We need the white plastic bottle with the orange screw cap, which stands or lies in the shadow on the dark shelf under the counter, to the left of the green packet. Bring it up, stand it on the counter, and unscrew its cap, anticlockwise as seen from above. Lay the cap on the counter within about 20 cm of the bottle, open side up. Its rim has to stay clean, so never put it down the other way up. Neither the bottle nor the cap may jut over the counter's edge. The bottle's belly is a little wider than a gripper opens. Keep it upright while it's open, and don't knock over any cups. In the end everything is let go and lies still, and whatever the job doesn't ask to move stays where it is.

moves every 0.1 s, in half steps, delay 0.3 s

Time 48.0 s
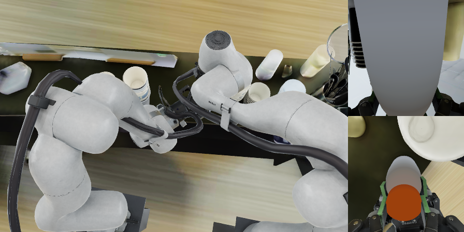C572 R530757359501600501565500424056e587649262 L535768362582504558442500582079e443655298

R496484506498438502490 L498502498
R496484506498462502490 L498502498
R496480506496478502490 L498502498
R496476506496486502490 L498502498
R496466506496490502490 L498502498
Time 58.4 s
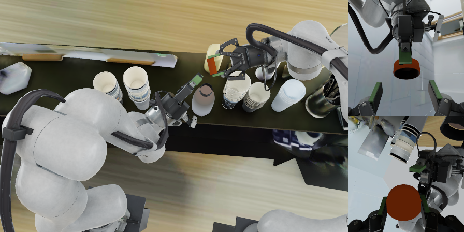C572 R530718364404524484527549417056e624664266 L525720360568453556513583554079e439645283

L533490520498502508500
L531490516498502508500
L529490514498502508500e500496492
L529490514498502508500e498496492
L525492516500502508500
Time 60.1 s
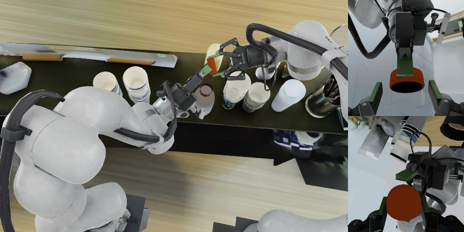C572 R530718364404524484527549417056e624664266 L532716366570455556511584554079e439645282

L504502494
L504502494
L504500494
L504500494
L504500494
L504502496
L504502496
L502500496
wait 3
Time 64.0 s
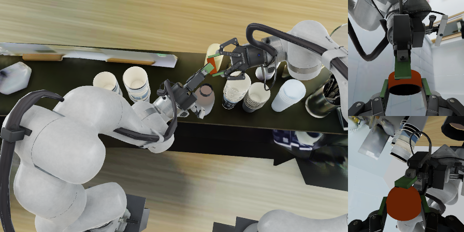C572 R529718364404524484526550417056e624665266 L532717366571456555510584554056e439645282

R500500500500500500518
R500500500500500500507 L492506506
L489506509
L489506509
L489506509
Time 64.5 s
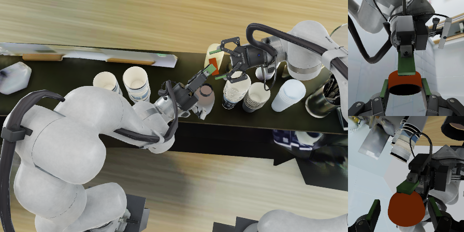C572 R529718364404523484526550417080e625665266 L534716365571455553511582556056e439645282

L491504509
L490504507
L490504507
L490504507
R526488504 L490504507
R555476509 L490504507
R575468511 L490504507
R593464510 L476520493494498506490
R599466508 L463534480495498512490
R595468506500496496500 L454544469495500516490
R593468506500496494500 L460544466496502526490
R593468506498496494500 L468540468496504536490
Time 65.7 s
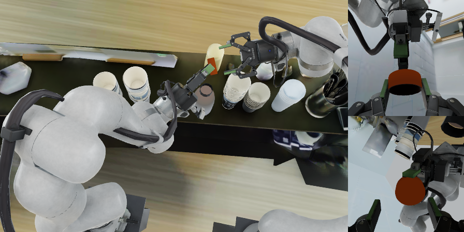C572 R540712368403522486524551417079e626665264 L531718365571456555509584554055e439645281

R591470506498496496500 L478536471498506540490
R566480502 L478538469497508548490
R540492498 L476544469495508554490
R520500495 L470552468494508559490
R510504493 L466552468494508561490
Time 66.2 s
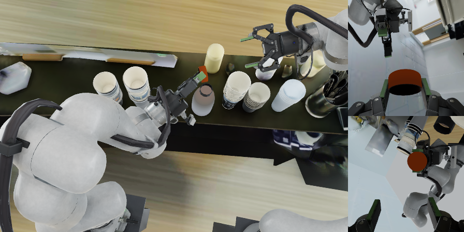C572 R556706370404523486524550417079e628666263 L525727362576470557494586551055e441642274

R510506493 L464554466492506561490
R510506493 L462554468492504561490
R510506493 L464554466492504561490
R508504496 L468554464494506561490
R506502498 L470554466494506561490
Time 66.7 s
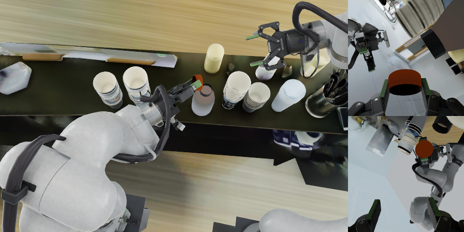C572 R557705370404523485525550417079e629666263 L520739359583501556467581548055e447639257

L468556468494504561490
L468556470492504561490
L468554472492504561490
L470552476494502561490
L471550480494502561490
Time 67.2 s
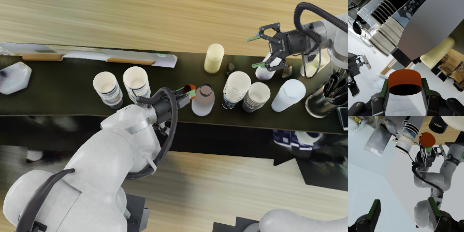C572 R558706369404523484526549417079e629666263 L513752353577536553439565545055e453640244

L471550480494502561490
L469550482494502559490
L469550484496502558490
L469554486494502559490
L469556488494502559490e487494589
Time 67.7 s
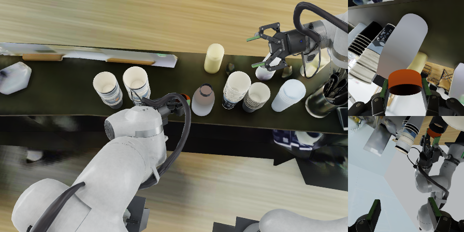C572 R558706369404523484526549417079e629666264 L507763349560563549420541544055e456641242

L472552494493502553490
L482538499494504538490
L491528513496502528490
L493528518497502524490
L493524516499500520490e541514518
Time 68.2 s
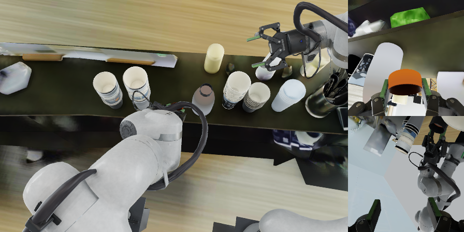C572 R558706369404523484526549417079e629666264 L502773345538580547412516544055e457641248

L487540521500502530490e582530499
L485536517500500528490
L483532517502498526490
L492542533503496520490
L501554550505496516490
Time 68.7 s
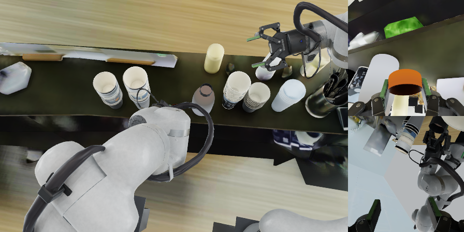C572 R558706369404523484526549417079e629666264 L502779346532585542412510546055e462643256

L508566566505496514490
L506562560505498514490
L503566554505498514490
L503564544503498512490
L504560540503498510490
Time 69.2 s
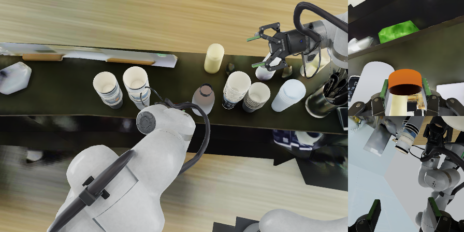C572 R558706369404523484526549417079e629666264 L503787351527586542411506545055e475649255

L504552536504498508490e584572491
L504544532504496506490e572566492
L504534526504496506490
L503530522504496506490
L503528518502498504490
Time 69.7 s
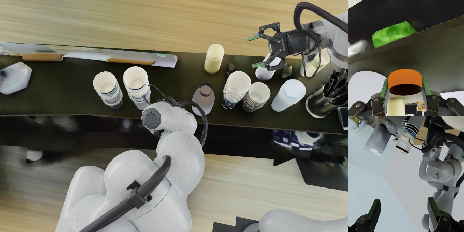C572 R558706369404523484526549417079e629666264 L504795356525587542411503546055e488659255

L503528514
L503528512
L503528512
L503524512
L501518512
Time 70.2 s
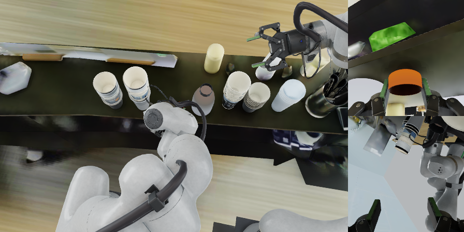C572 R558706369404523484526549417079e629666264 L504800357524587543411502546055e494664254

L501512512
L501510512
L503508510
L501508510
L501508510
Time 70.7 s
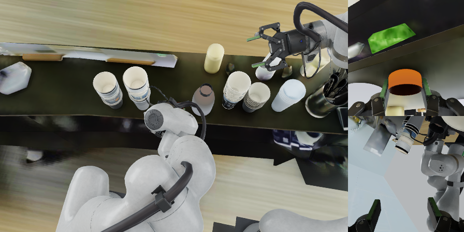C572 R558706369404523484526549417079e629666264 L504801357524587543411502545055e496666254

L501508510
L501508510
L503508510
L500508508
L500508506
L500508504
L500508502
L498508500
L498508500
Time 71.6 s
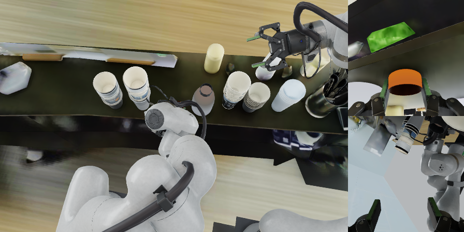C572 R558706369404524484526549417079e629666264 L504801358524587543411502545055e496666254

L498508500
L498508500
L498508500
L498508500
L498508500
L498508498
L498508498
L498508498
L498508498500500502517
L498508498500500502517
L498508498500500504517
L498504500500500502511
L500496504
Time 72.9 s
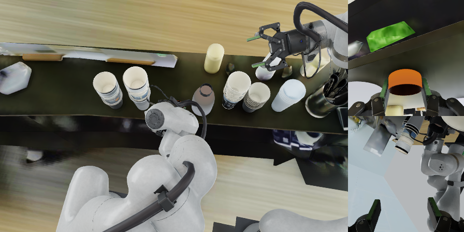C572 R558706369404524484526549417079e629666264 L504802358523587543411501545066e497667254

L500492504
L502490504
L502490504
L504490504
L504490504
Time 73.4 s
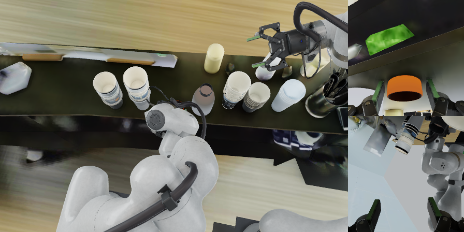C572 R558706369404524484526549417079e629666264 L504804358522587543411500545073e496667254

L504490504
L502490502
L500448492
L497408482
L497378450
L499364414
L497368380496500494500
L495410392492502493500e326384503
L491420386488506493500
L485452419488506497500
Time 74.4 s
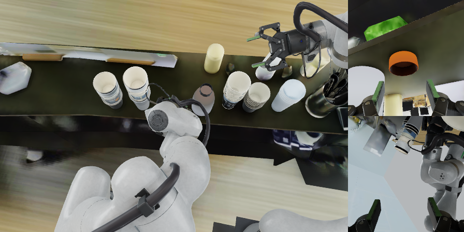C572 R558706369404524484526549417079e629666264 L504786355519585549410495543073e485657252

L484472441490508499500
L485494459490508499500
L484500475494508500500
L485502481496508502500
L487502483496506504500
